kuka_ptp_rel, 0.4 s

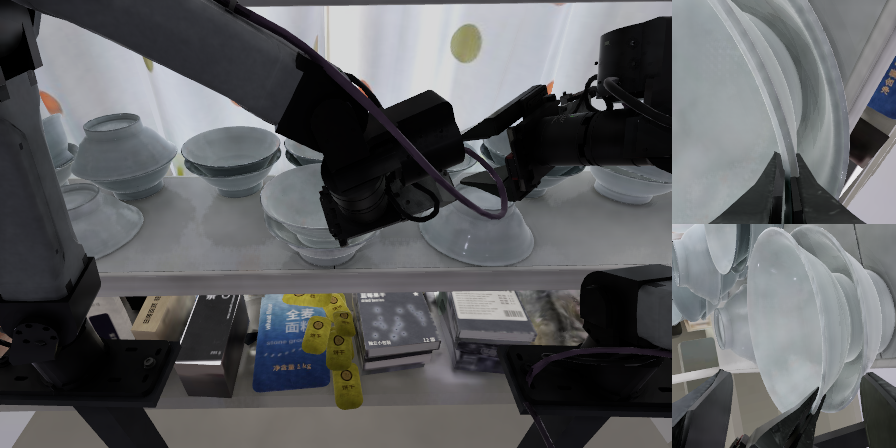R joints 10 30 25 -20 -23 67, 212 -174 193, 75 53 -38, -18 -40 -90, 59. L joints -79 100 70 -38 -37 4, 171 -12 104, 65 -16 -75, -75 -30 -59, 2. Camera -241 -10 408, 81 3 -59, 3 -100 -1

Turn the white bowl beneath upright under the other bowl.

R: GRIP(60.2)
L: PTP_REL {A1 -0.06, A2 0.08, A3 0.09, A4 -0.08, A5 0.00, A6 -0.07}
L: GRIP(0.0)
